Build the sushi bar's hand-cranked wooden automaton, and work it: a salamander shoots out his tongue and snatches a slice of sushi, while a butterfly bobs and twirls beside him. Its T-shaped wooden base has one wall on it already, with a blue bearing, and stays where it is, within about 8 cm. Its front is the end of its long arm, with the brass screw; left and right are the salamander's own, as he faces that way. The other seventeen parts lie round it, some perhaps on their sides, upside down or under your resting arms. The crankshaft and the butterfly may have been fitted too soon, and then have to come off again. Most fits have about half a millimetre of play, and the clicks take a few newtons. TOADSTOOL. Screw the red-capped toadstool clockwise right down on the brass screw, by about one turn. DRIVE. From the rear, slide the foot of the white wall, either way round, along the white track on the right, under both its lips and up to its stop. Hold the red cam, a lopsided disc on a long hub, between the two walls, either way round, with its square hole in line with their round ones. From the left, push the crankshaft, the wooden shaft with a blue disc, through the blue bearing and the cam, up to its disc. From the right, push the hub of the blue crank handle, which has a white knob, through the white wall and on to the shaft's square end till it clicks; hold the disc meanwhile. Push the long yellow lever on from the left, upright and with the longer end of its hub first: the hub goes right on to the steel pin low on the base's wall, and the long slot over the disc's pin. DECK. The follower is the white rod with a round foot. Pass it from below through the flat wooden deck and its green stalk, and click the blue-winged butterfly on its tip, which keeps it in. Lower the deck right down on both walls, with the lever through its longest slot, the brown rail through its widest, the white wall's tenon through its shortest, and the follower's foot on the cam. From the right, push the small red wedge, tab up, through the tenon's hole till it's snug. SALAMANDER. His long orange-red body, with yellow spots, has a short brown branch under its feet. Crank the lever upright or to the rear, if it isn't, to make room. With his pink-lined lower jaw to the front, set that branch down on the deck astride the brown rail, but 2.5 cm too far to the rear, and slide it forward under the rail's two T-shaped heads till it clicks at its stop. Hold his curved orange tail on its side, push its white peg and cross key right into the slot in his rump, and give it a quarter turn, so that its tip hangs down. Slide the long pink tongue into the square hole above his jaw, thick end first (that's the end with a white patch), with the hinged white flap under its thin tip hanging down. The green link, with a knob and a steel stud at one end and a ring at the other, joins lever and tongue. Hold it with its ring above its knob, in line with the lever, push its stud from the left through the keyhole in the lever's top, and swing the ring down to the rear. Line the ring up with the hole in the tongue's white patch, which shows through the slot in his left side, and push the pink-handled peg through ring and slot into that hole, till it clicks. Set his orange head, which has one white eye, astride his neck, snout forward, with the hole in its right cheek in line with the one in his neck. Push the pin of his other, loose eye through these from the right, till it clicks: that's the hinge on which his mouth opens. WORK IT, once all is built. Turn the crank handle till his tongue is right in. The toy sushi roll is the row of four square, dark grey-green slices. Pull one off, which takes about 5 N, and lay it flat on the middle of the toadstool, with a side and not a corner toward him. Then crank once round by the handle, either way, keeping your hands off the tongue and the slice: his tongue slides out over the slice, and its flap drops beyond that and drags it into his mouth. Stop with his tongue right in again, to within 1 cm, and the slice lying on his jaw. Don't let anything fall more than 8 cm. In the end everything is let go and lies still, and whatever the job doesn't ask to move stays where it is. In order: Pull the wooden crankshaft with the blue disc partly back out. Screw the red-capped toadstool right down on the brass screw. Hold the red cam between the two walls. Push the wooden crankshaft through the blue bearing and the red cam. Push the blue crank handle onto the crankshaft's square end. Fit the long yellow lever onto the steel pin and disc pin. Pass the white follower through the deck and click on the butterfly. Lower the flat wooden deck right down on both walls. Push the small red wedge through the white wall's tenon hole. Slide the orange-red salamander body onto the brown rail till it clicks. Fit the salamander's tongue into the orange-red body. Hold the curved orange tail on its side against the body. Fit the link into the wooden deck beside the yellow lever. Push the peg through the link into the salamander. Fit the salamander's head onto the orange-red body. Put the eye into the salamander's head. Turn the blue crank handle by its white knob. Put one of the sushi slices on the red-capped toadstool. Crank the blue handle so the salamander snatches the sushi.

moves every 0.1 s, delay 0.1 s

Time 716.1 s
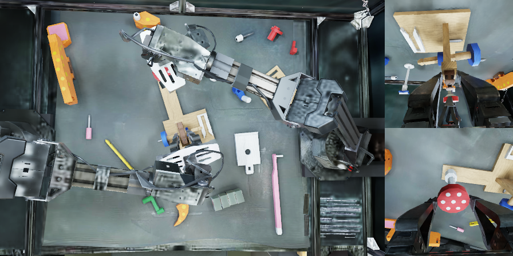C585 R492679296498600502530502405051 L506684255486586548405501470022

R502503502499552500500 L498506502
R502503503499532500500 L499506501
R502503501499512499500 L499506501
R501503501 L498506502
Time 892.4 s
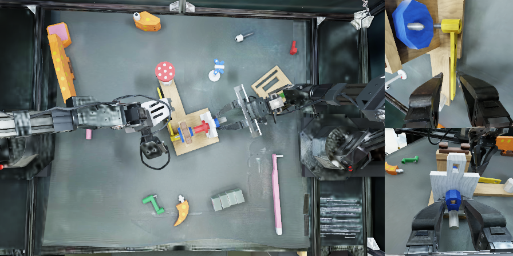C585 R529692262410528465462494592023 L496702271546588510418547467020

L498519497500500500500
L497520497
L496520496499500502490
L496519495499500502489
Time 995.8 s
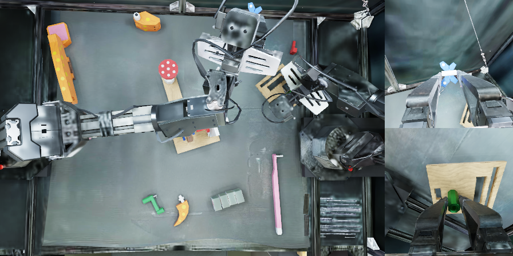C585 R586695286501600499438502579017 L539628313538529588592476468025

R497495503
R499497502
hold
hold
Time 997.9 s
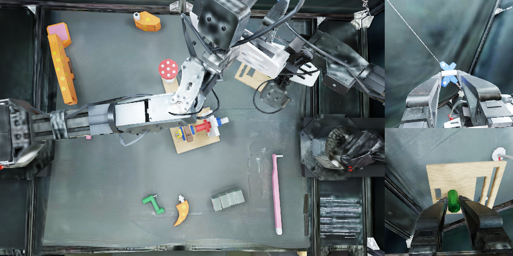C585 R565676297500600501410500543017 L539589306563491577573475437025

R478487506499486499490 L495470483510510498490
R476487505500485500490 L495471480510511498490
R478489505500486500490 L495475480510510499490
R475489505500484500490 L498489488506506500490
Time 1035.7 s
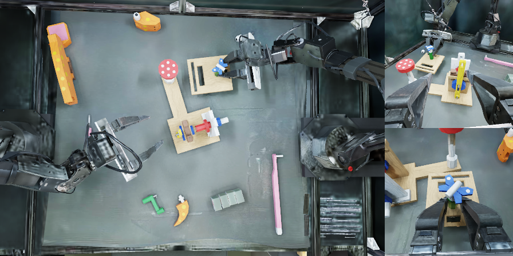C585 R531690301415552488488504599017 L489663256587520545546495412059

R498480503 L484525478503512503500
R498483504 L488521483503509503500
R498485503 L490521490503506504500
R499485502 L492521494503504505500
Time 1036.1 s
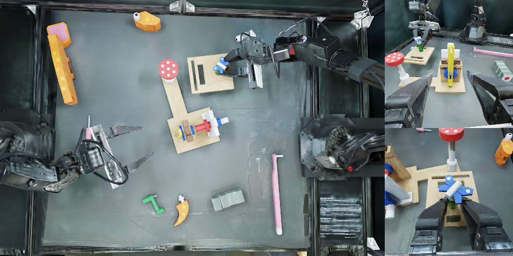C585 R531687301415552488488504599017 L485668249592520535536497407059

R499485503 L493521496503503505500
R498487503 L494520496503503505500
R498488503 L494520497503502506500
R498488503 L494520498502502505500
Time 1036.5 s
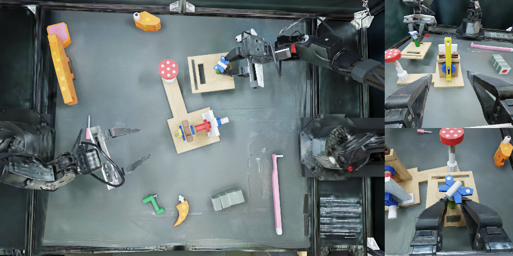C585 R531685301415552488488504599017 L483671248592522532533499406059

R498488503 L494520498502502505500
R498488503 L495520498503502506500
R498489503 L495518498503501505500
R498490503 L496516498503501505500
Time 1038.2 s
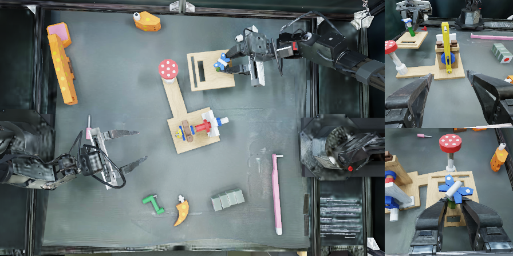C585 R530679301415551489489503599017 L481677247592526530531503405059

R493446492501497501490
R492445484501496500490
R489452472502495499490
R487457463503494498490
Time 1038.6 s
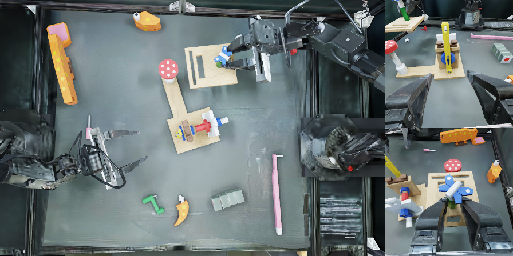C585 R528660297414550487487504599017 L481677247592526530531503405059

R486470459503494498490
R487480461503495499490
R489488466502496499490
R491493465501496500490
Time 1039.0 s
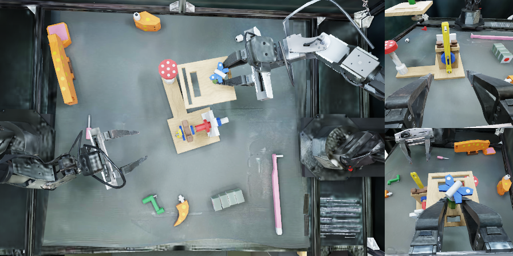C585 R523650283416551482480502598017 L481677247592526530531503405059

R492496463501496500490
R493500463500496499490
R495502465500496499490
R497505472500497499490
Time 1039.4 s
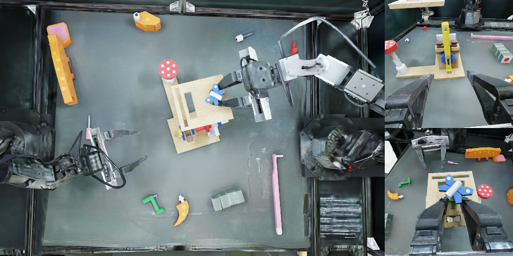C585 R521647270416550478475501597017 L481677247592526530531503405059

R498506477500498499490
R499506482500498499490
R499506485
R499507490
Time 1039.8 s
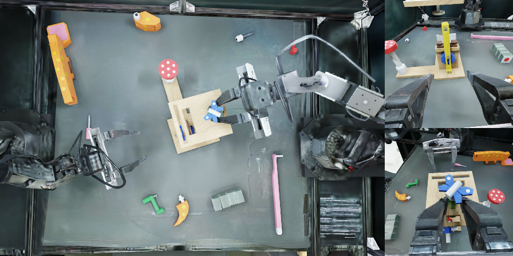C585 R520646263416549476472500596017 L481677247592526530531503405059

R500511493499499499490
R500513495
R500514496
R499515496
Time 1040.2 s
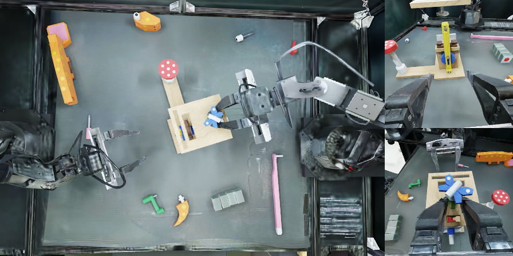C585 R520648261416549475472501596017 L481677247592526530531503405059

R499516496
R499514497
R500512499
R500511499
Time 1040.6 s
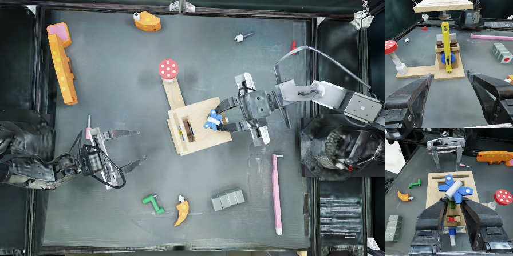C585 R520649260416548475472501596017 L481677247592526530531503405059

R500510500
R500510500
R500510500
R499508500
R499506500
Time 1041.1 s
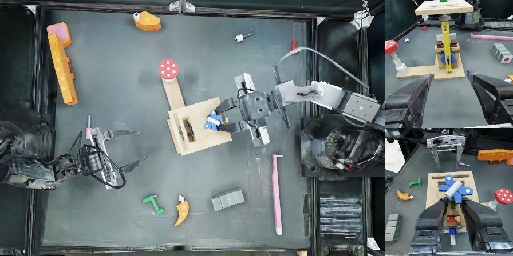C585 R520651260417549475472501596017 L481677247592526530531503405059

R500504500
hold
hold
hold
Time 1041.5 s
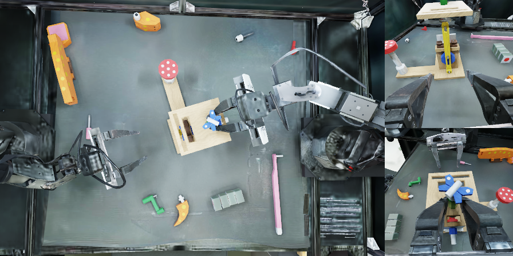C585 R520652260417550475472501596017 L481677247592526530531503405059

hold
R500502500
R500502500
R500504499
R500505500
R500505500
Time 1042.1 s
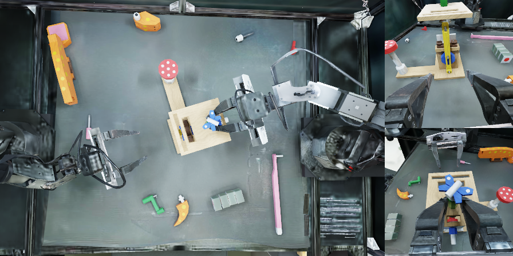C585 R520653260417550475472501596017 L481677247592526530531503405059

R499504500
R500502499
hold
hold
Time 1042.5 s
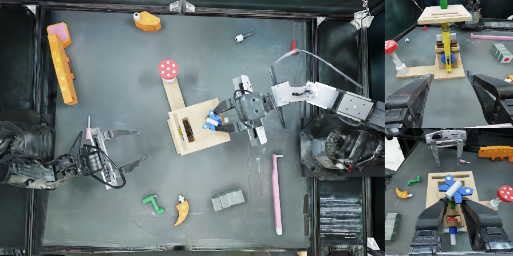C585 R520654260417550475472501596017 L481677247592526530531503405059

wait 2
R500501500
R499503500
R500504500
R500505500
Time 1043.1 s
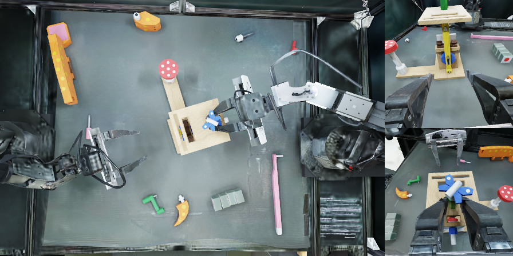C585 R520655260417550475472501596017 L481677247592526530531503405059

R500506500
R499506500
R500506499
R500506499
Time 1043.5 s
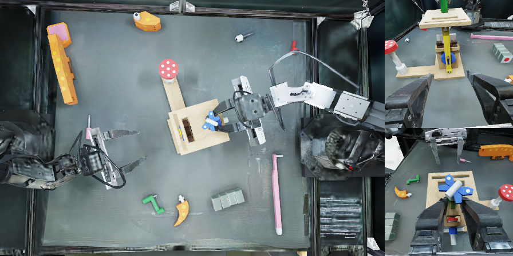C585 R520656260417550475472501596017 L481677247592526530531503405059

R500504500
R500502500
hold
hold
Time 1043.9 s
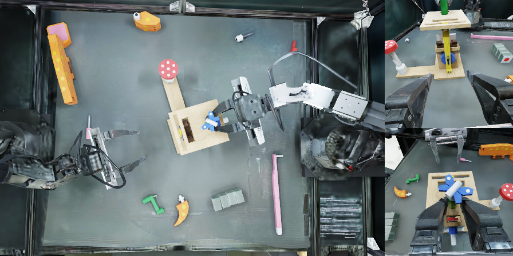C585 R520657260417550475472501596017 L481677247592526530531503405059

R500505500
R499508501
R499511500
R500511500
R500507500
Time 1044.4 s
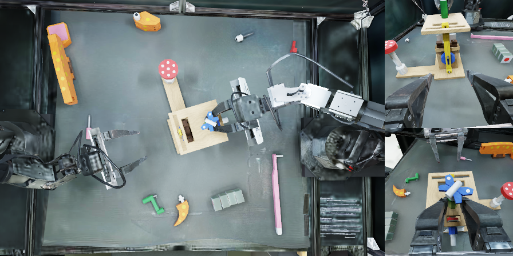C585 R520660260417550475472501596017 L481677247592526530531503405059

R500506500
R500507500
R500507500
R500507500
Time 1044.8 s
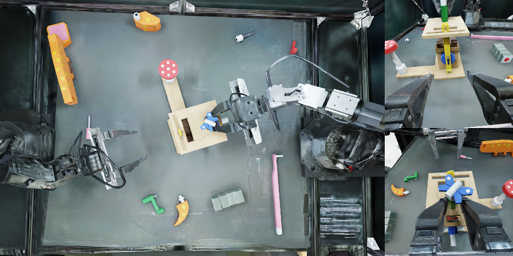C585 R520662260417550475472501596017 L481677247592526530531503405059

R500508500
R500506500
R501504500
hold
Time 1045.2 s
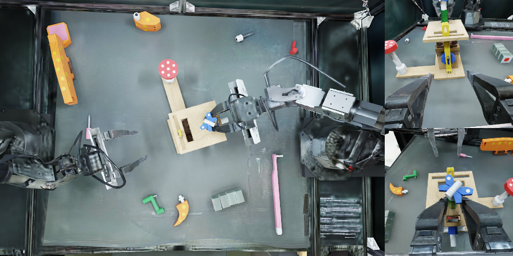C585 R520664260417550475472501596017 L481677247592526530531503405059

hold
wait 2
R501502500
R501502499
R501504500
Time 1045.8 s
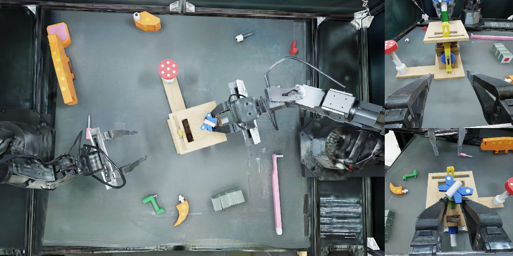C585 R520665260417550475472501596017 L481677247592526530531503405059

R500505500
R500505500
R500505501
R500505500
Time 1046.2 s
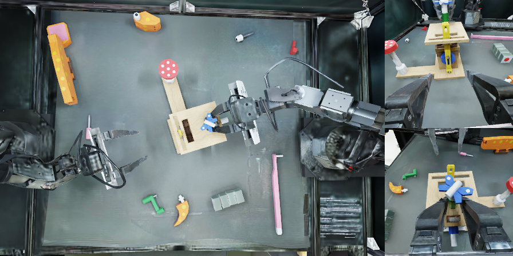C585 R520666260417550475472501596017 L481677247592526530531503405059

R500506501
R500505501
R500506500
R500504500
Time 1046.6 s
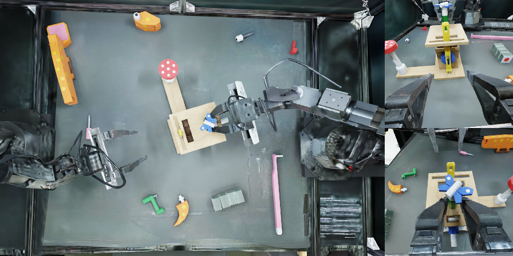C585 R520668260417550475472501596017 L481677247592526530531503405059

R500503501
hold
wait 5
R500501499
R501504500
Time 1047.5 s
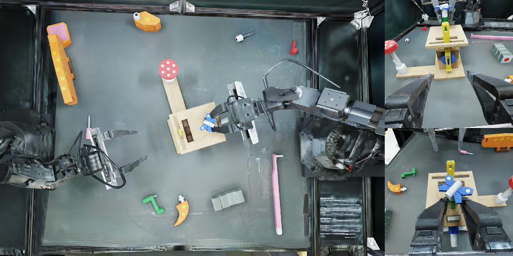C585 R520669260417550475472501596017 L481677247592526530531503405059

R500505500
R500505500
R500504500
R500504500
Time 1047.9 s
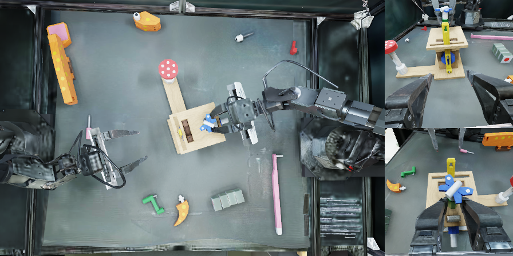C585 R520670260417550475472501596017 L481677247592526530531503405059

R500503500
hold
hold
hold
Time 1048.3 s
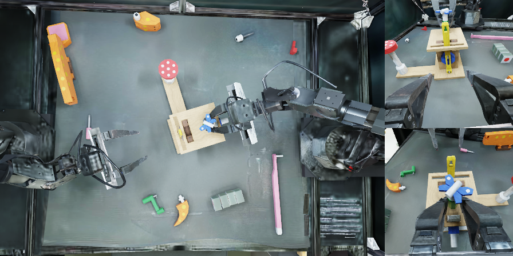C585 R520671260417550475472501596017 L481677247592526530531503405059

hold
R500502500
R500502500
R500504501
R500504501
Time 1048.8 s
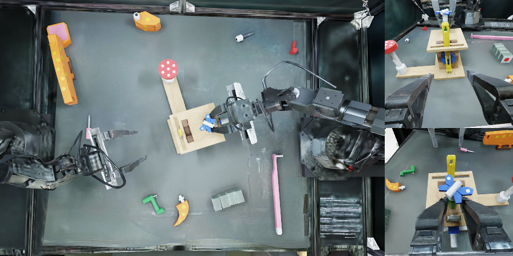C585 R520672260417550475472501596017 L481677247592526530531503405059

R500504501
R500503501
R500504500
R500504501501500500490
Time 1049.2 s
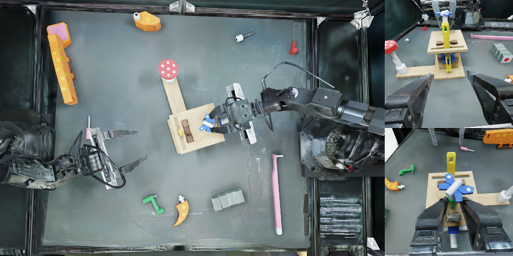C585 R520673260417550475472501596017 L481677247592526530531503405059

R500503500
R500503500
R500502501
R500502500
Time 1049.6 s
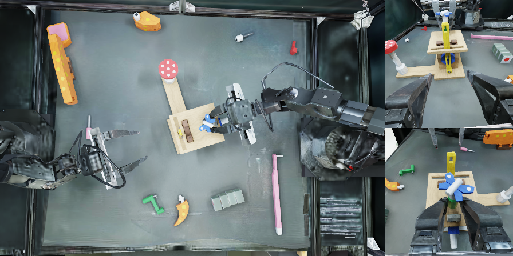C585 R520673260417550475472501596017 L481677247592526530531503405059

R500502500
R500502500
R500502500
R500502501
R500503500
R501502501
R501502501
R501502501
R501502500
R500501500
R500500500500500500490
R500500500500500500515
R500499500500500500515
R499499500500500500513
hold
R500497499
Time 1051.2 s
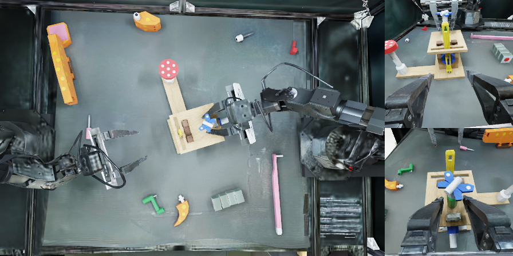C585 R520674260417551476472501596032 L481677247592526530531503405059

R500497499
R500497500
R507493501
R513489503
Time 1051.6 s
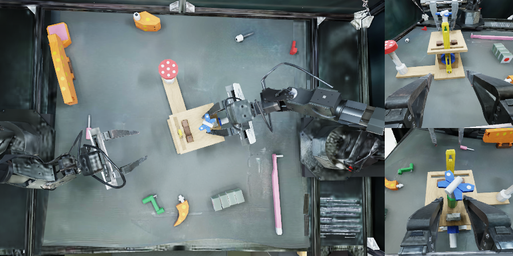C585 R520674259418551475471501596032 L481677247592526530531503405059

R516488505
R512492506
R511495506
R510496505
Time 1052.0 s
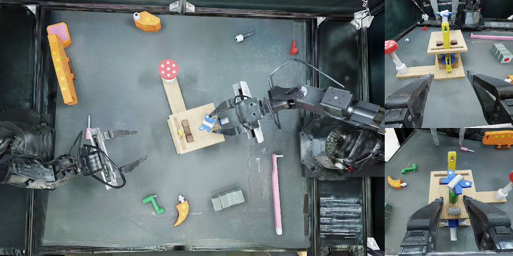C585 R524670260417550474471500596032 L481677247592526530531503405059

R510495506
R509496505
R509496505
R509496505
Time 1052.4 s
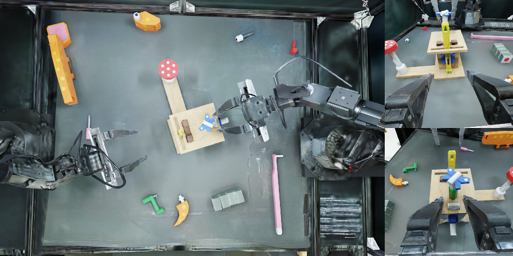C585 R527669261417550474470500596032 L481677247592526530531503405059

R508496504
R506498504
R504499503
R502500503
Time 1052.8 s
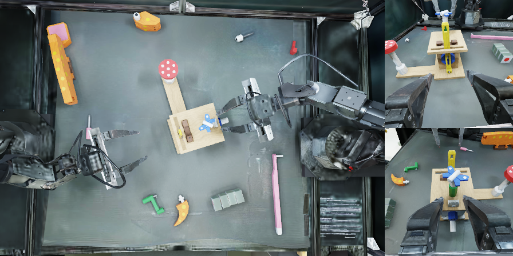C585 R529668262417550474470500596032 L481677247592526530531503405059

R502501503
R502501503
R502501503
R500500502
hold
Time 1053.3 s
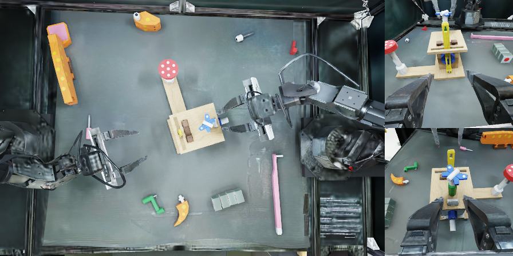C585 R529668262417550475471500596032 L481677247592526530531503405059

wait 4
R500502511499508499500
R500503522498516498500
R503505528497521497500
R504504530496522497500
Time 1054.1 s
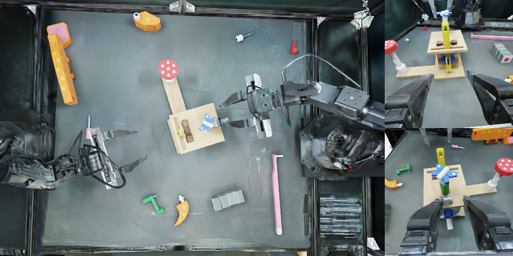C585 R529669268415551487487504599032 L481677247592526530531503405059

R506505530496522498500
R508505530496523498500
R510505529496523498500
R512506529496523498500
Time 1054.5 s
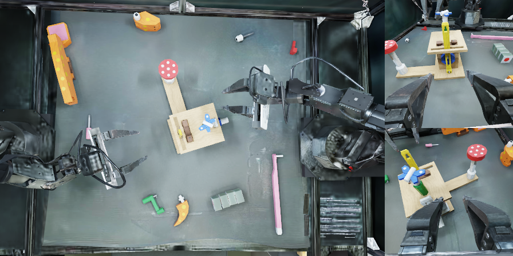C585 R532671279416554509516509598032 L481677247592526530531503405059

R514507527496522498500
R515508525496521497500
R517509524496521497500
R518509524497521497500
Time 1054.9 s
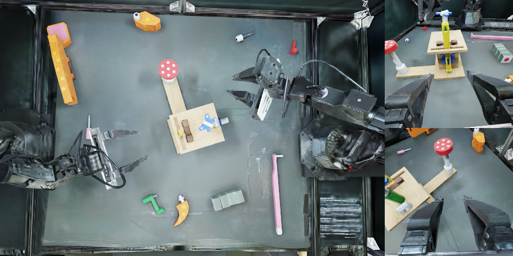C585 R537673290423557528544515589032 L481677247592526530531503405059

R520509522497521498500
R521510521497521498500
R523511518496521497500
R525512517497521497500
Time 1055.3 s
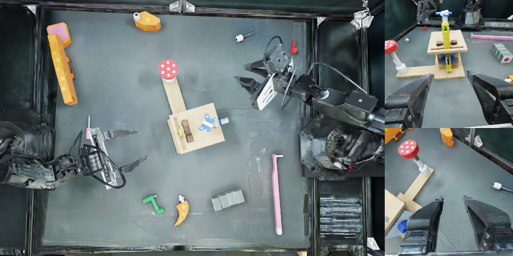C585 R546677299435561546567517572032 L481677247592526530531503405059

R526513515497521497500
R527513514497520496500
R528514513498520495500
R530516512497520495500
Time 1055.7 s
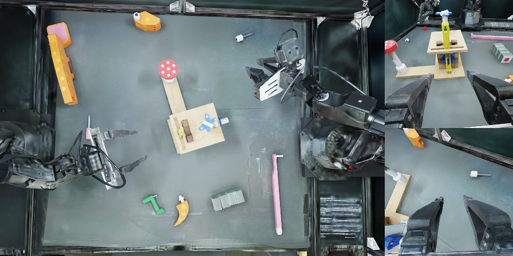C585 R556681305452565559585518549032 L481677247592526530531503405059

R532518510497520494500
R534519509497520493500
R535519507497521492500
R537519506498521492500
